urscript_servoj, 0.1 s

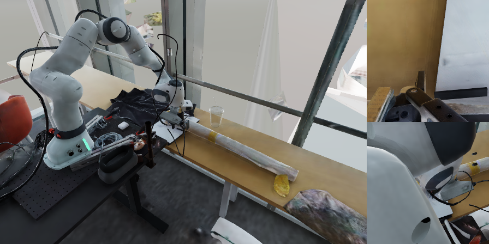R joints 6 50 -23 -116 63 157 -74, 513 -212 39, 8 3 -100, -9 100 2, 76. Camera -316 -898 906, 63 49 -60, 61 -79 0
servoj([0.1089, 0.8735, -0.4076, -2.0262, 1.1020, 2.7426, -1.2917])
rq_move(35)

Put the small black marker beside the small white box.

servoj([0.1036, 0.8687, -0.4084, -2.0193, 1.1006, 2.7296, -1.3004])
rq_move(37)
